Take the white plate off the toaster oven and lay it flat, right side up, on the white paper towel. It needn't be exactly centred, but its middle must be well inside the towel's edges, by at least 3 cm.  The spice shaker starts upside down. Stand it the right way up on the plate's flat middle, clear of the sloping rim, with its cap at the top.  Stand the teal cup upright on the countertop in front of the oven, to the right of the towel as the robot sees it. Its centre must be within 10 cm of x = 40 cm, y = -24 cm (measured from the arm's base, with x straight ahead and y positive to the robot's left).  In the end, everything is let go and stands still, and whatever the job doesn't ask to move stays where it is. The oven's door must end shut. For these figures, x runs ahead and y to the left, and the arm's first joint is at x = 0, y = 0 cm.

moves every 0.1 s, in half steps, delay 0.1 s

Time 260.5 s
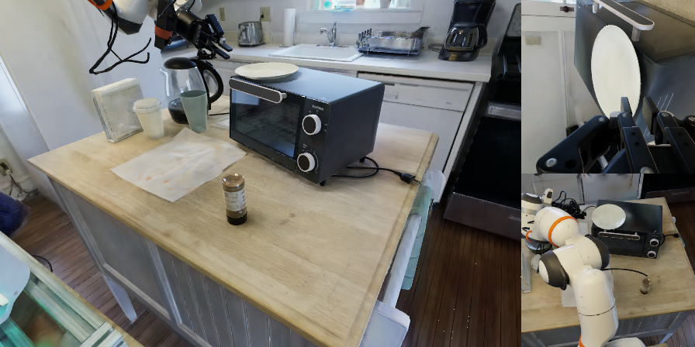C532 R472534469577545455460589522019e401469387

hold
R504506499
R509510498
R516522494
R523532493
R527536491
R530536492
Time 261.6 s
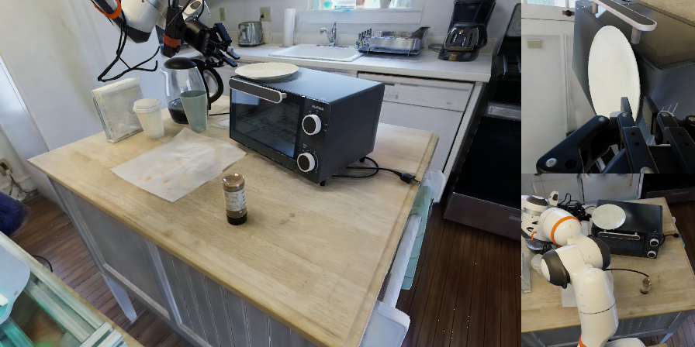C532 R477540466576544452461590520019e403471388

R532522487508496500500
R530522486507496502500
R526520487507496502500
R522516488508496500500
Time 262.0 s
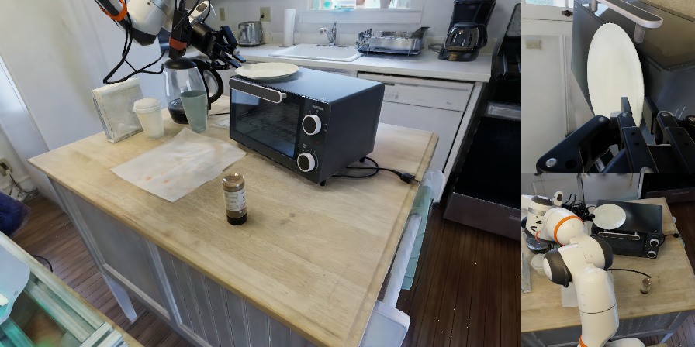C532 R481542465576544452461590521019e405472387

R515512492507496499481
R509510495507496499481
R504508496507496499484
R503506497508496500493
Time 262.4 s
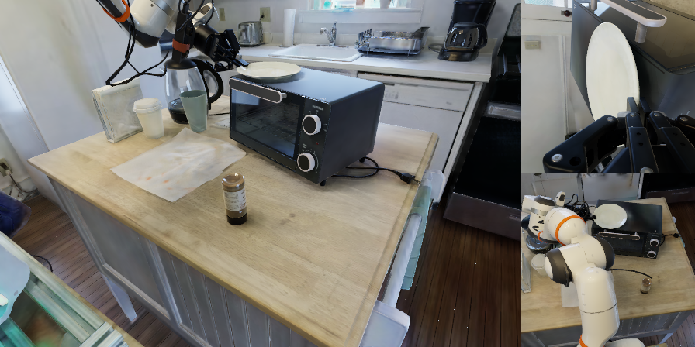C532 R483543464576544452461590521005e406472387

R503504497508496500495
R503504497508496500495
R503504497508496500495
R503504497508496500495
R503504497508496500495
R503504497506494500495
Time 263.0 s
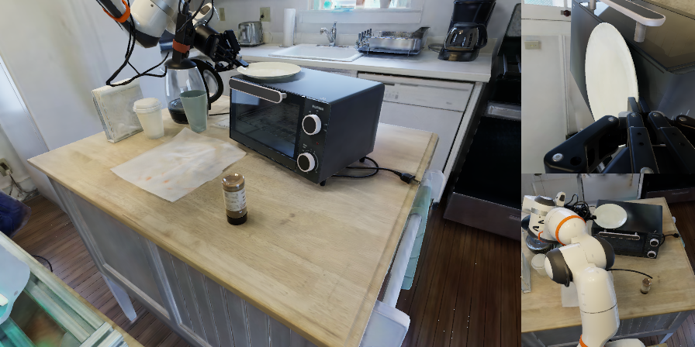C532 R483543464576544453462590522005e406471387

R499504496
R496496496
R496486496
R496462496
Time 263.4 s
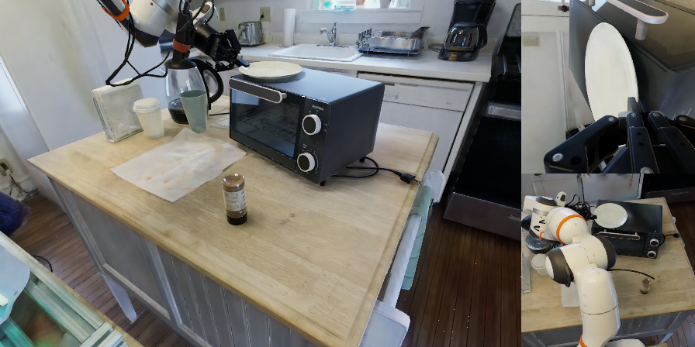C532 R484543464577545455461589523005e406469385

R496436496
R496414496
R495402494
R492414491
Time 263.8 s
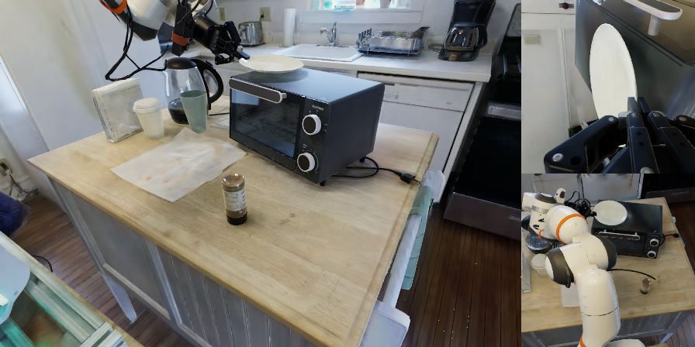C532 R485534465578545457462589524005e405466383

R491432490496504504495
R489460485494504505495
R489478485493506504495
R489488485493506504495
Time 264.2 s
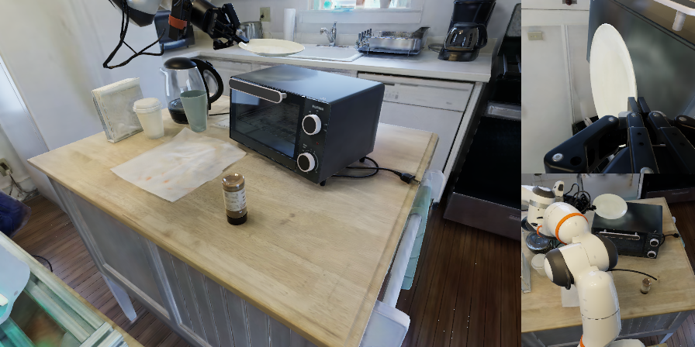C532 R485527465579546458461589525005e404463381

R491490487493506504495
R491490487493506504495
R491490487493506504495
R491490487493506504495
R491490487493506504495
R492488491494504503495
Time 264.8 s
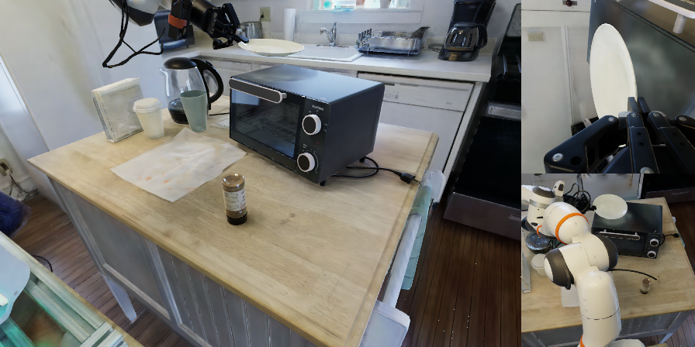C532 R484527464578546457461589524005e404463381

R493490495
R493494501
R493496501
R493496501
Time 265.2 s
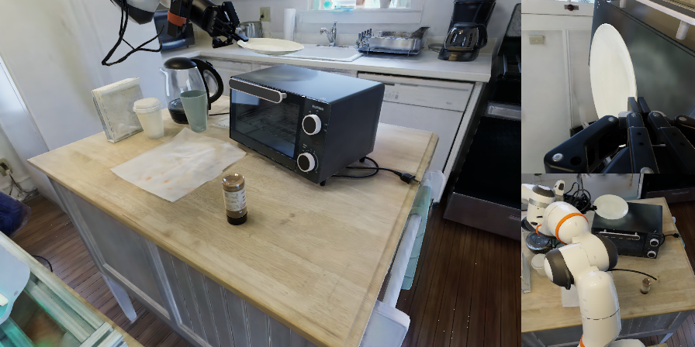C532 R484526463577546456460589523005e404463381

R494496503
R496496501
R496496501
R496498501
R496498501
R496498501
R496498501
R496498501
R496498501
R496498501
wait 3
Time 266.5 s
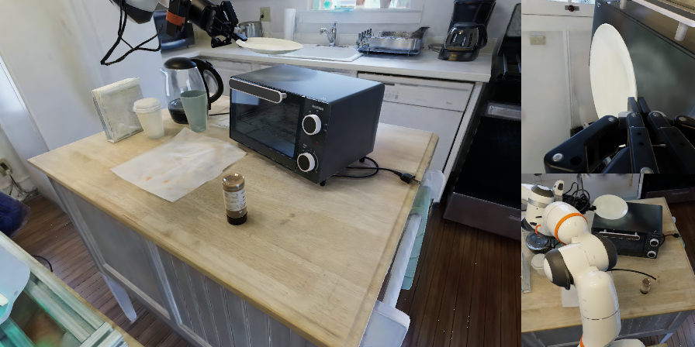C532 R483526463577545455461589522005e403463381

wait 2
R492500497
R483502491500496500496
R457502477500488500496
R434502463500482500496
R438502461503482500496
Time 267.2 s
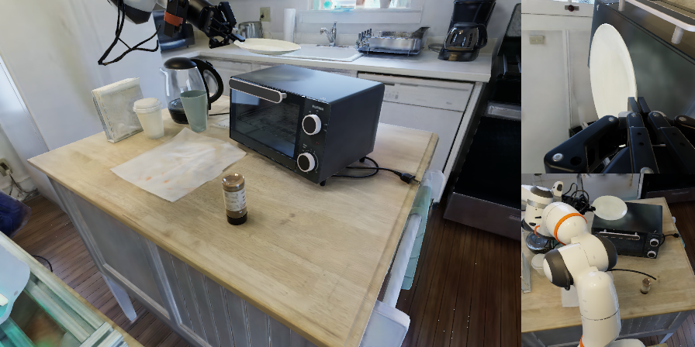C532 R481526463577545456460589521005e402462380

R432500454506478500496
R431502447506476500496
R421508439506472500496
R439508447507478499496
